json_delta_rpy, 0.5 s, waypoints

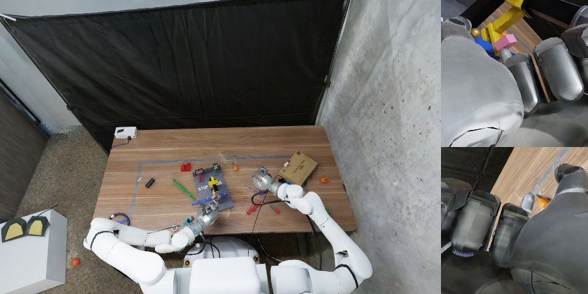R 537 -233 211, 85 -29 -44, -31 -95 3, 36, tips -44 -142 232, -41 -187 234, -13 -144 130, 6 -146 130, 25 -150 123. L 428 64 128, 99 8 -15, 7 -100 -3, 47, tips -40 135 237, -39 190 237, -12 143 138, 9 144 134, 28 149 125. Camera -86 2 1391, 56 -1 -83, -4 -100 -2

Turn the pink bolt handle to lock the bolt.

{"right": {"position": {"x": 0.1, "y": -0.2, "z": 0.1}, "rotation": {"roll": 0.1, "pitch": 0.0, "yaw": 0.1}, "grip": 0.41, "thumb": {"thumb_x": 0.1, "thumb_y": -0.2, "thumb_z": 0.0}, "index": {"index_x": 0.1, "index_y": 0.4, "index_z": -0.1}}, "left": {"position": {"x": 9.9, "y": 11.2, "z": 5.0}, "rotation": {"roll": -0.3, "pitch": -0.7, "yaw": -0.1}, "grip": 0.53, "thumb": {"thumb_x": 0.1, "thumb_y": 0.1, "thumb_z": 0.0}, "index": {"index_x": 0.1, "index_y": -0.2, "index_z": 0.0}, "ring": {"ring_x": 0.0, "ring_y": -0.1, "ring_z": 0.1}, "little": {"little_x": 0.0, "little_y": 0.1, "little_z": -0.1}}}
